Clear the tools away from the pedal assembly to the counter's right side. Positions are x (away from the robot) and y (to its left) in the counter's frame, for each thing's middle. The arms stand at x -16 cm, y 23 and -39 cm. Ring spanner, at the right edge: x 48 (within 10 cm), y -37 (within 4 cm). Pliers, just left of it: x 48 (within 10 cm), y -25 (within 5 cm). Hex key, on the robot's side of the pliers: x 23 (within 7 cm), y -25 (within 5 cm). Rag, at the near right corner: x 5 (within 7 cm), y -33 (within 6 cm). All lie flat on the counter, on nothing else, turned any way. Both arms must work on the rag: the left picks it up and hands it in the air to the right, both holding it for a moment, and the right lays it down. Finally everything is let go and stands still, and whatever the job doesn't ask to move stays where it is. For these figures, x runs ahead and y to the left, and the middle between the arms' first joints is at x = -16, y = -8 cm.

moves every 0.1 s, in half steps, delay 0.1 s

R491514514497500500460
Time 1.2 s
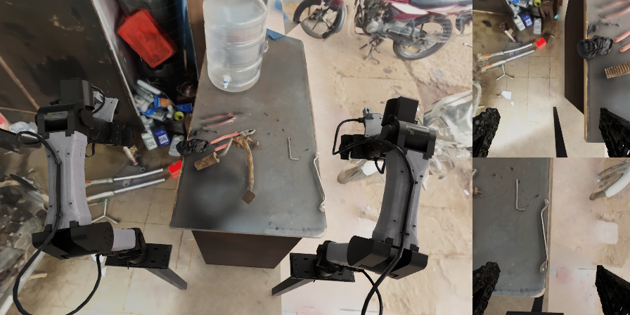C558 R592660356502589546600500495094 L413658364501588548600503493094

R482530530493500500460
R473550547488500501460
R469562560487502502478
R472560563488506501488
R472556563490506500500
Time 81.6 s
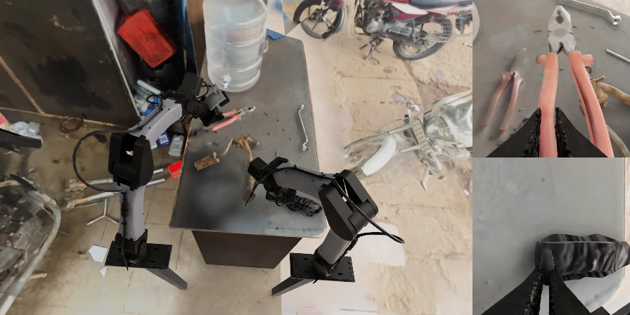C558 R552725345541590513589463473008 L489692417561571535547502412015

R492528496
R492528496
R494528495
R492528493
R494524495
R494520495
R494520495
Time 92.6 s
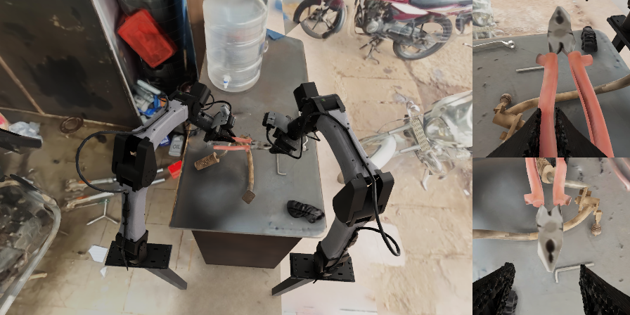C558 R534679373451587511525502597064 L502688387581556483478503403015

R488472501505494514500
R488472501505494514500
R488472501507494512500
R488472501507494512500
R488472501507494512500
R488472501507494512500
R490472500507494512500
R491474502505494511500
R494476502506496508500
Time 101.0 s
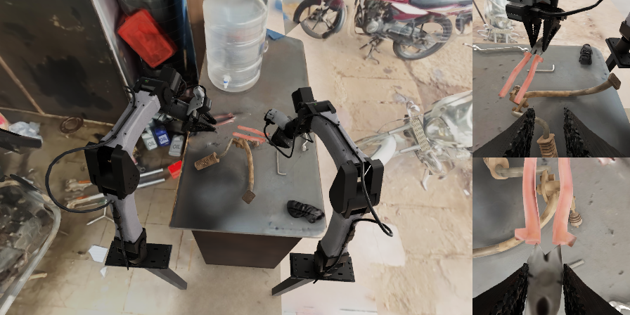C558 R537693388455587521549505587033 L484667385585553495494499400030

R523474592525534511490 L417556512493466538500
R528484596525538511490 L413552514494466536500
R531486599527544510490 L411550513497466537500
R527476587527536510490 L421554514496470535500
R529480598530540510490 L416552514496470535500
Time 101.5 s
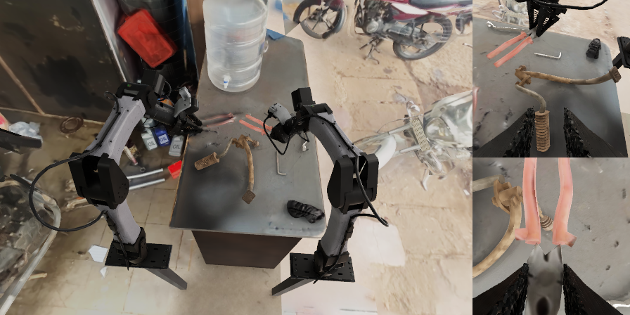C558 R540699400461586533569504573033 L472668383581559506512493401030

R532480605533544511490 L415552513496470535500
R530472595532536509490 L424554511496476532500
R532478598533538508490 L421554511496478532500
R534480604535542507490 L422552512498482531500
R530472595535536507490 L430554509497484530500
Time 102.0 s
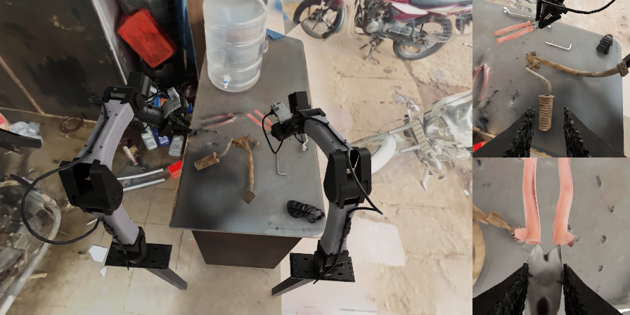C558 R543707409469585543584503555033 L463668384577562514524493403030

R532480601535538507490 L432554505496488528500
R533484602535542507490 L436554500496494528500
R529474598536536506490 L440552499496496528500
R532482598536538506490 L446552497496496528500
R533484600538542504490 L451552494495498526500
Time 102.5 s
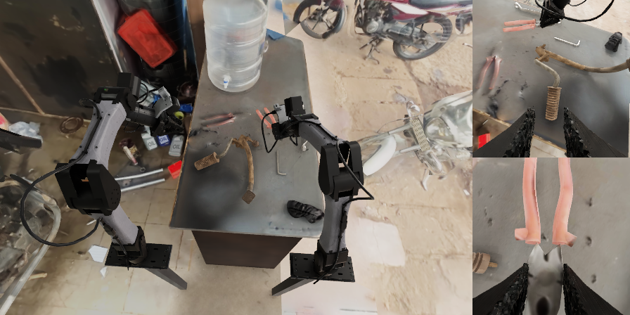C558 R547718419480584550594502534033 L457669385575563519529494405030

R529472593538534504490 L455552493495498526500
R525478585537532503490 L458552494492498526500
R520476582537530503490 L462552493492498526500
R516482570534524502490 L464552492491498524500
R514494559530518500490 L465550493491498524500
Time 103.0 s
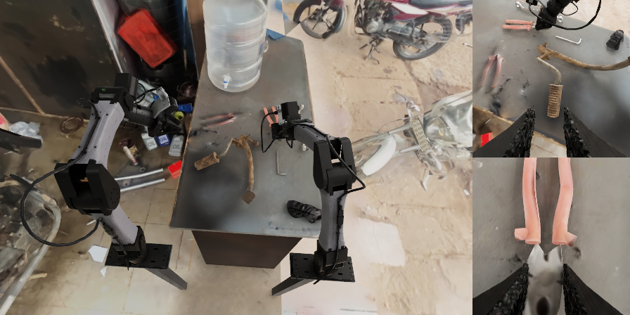C558 R550727426490581558599502515033 L455669385575563520529495404030

R513502545524510499490 L465550493491498524500
R514508537522508499490 L465550493491498524500
R516506528516504498490 L464550494491498524500
R515510524513504498490 L465550496491498524500
R514518519510502497490 L465550496491496524500
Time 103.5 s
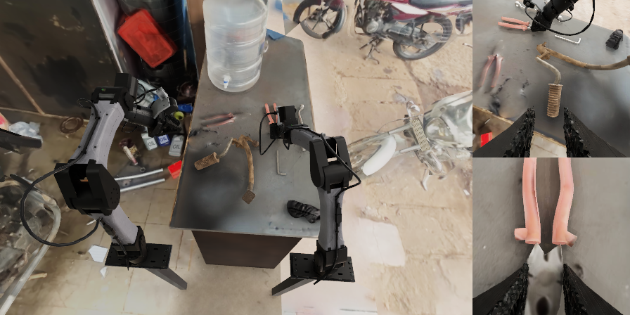C558 R550730431492576565599502510033 L455669385575563519529495404030

R515524517508502497490 L465550496493496525500
R515526514505502496490 L465550496493496525500
R514520509 L466550498492496523500
R516514505 L466548498493496525500
R515508504 L466548498493496525500
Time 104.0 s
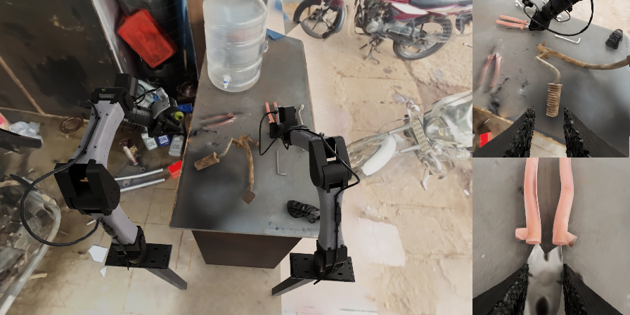C558 R550730433492573568600502510033 L455670385575563519529495404030

R515504504 L466548498493496525500
R515504504 L466548498493496525500
R515504504 L466548498493496525500
R515504504 L466546498492498523500
R515504504 L472538498494498522500
R515504504 L479530498495498516500
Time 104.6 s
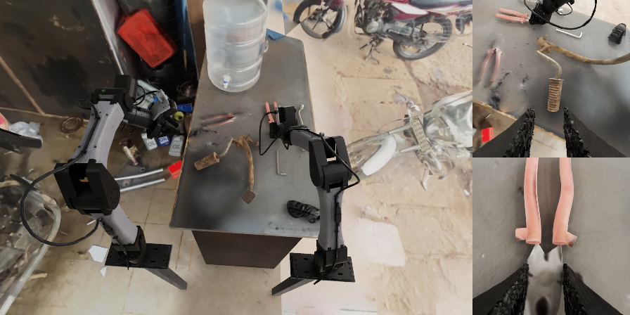C558 R550730433492573568600502510033 L453672385572566519529495405030

R515504504 L483528500495498514500
R515504504 L484526502495498514500
R515504504 L484526502495498514500
R515504504 L484524502495498514500
R512504503 L484524502495498514500
R510504503 L486524501495498514500
R510502503 L486524501495498514500
R510504503 L486524501495498511500
R510504503 L486524501495498511500
R510504503 L487524502495498511500
R510504503 L487522502495498511500
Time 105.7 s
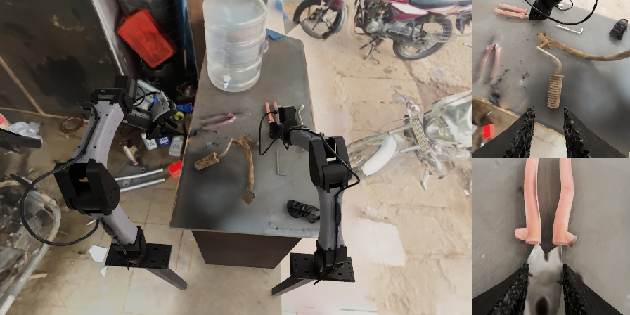C558 R550730433492573568600502510033 L452673384571568518529495404030

R510504503 L487522502497498512500
R510504503 L487522502497498512500
R508504501 L487520502497498512500
R508502501 L487522502495498511500
R507502502 L487520502497498512500
R507502502 L487522502497498512500
